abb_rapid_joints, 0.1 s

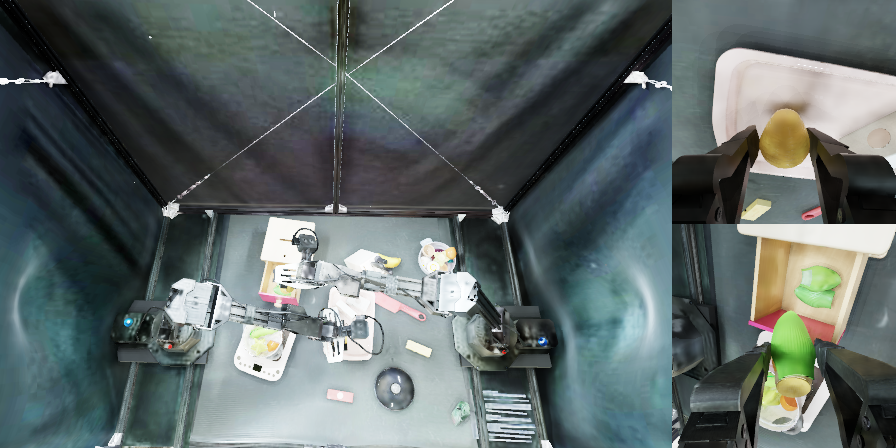R joints -10 32 -32 -7 60 81, 118 138 174, 19 46 -87, 7 -89 -45, 33. L joints -3 22 11 7 32 -16, -15 -27 31, 4 -39 -92, 99 11 -1, 35. Camera -203 10 1244, 43 -1 -90, 1 -100 1
T_ROB_R: MoveAbsJ [-10.4,32.2,-31.8,-7.1,59.9,81.3], vmax, fine, tool0;
T_ROB_R: g_MoveTo 32.8;
T_ROB_L: MoveAbsJ [-3.1,22.2,11.0,7.1,32.4,-15.6], vmax, fine, tool0;
T_ROB_L: g_MoveTo 35.2;

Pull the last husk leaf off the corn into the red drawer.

T_ROB_R: MoveAbsJ [-10.3,38.4,-40.5,-7.3,64.6,84.1], vmax, fine, tool0;
T_ROB_R: g_MoveTo 0.0;
T_ROB_L: MoveAbsJ [-3.1,22.6,9.9,7.3,31.7,-15.7], vmax, fine, tool0;
T_ROB_L: g_MoveTo 0.0;
